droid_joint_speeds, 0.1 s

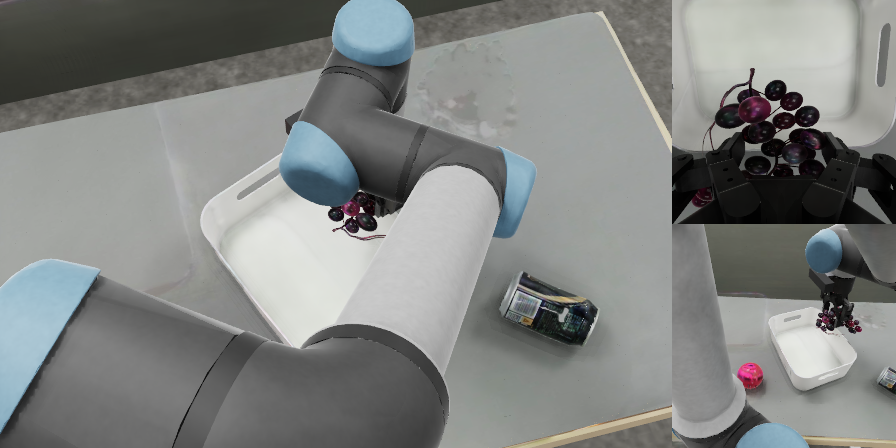R joints -232 -87 120 -123 -90 -148, 384 -267 143, 0 1 -100, 99 11 0, 68. Camera -56 24 1050, 40 -23 -89, -50 -87 0

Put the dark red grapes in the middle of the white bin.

[0.10, -0.06, 0.07, -0.03, -0.04, -0.07, 0.67]
